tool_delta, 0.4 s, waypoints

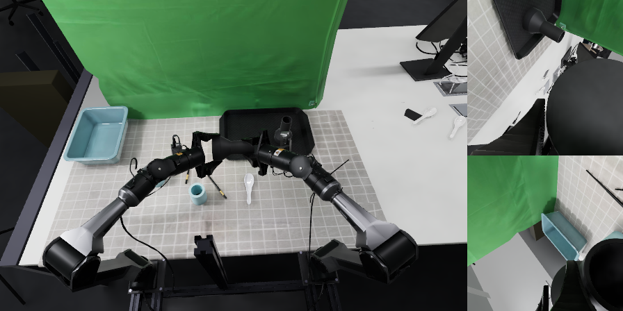R 26 655 457, -66 44 61, 1 81 -58, 44. L -71 653 452, 68 40 61, -3 -82 57, 83. Camera 950, -2 84 54, 100 2 0

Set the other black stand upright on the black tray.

R500500500500500500456 L499499500501500500517
